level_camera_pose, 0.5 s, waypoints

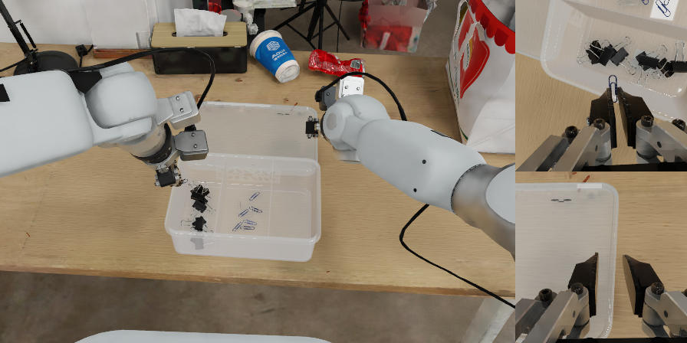R 140 805 814, -8 74 66, 100 9 1, 24. L -133 744 623, 10 94 34, 29 30 -91, 6. Camera 865, 1 75 66, 100 -1 0
R535701453492574566600509501024 L467686406510594534529530409006

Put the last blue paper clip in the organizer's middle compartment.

R535701453492574566600509501025 L491686401505589546561533428000
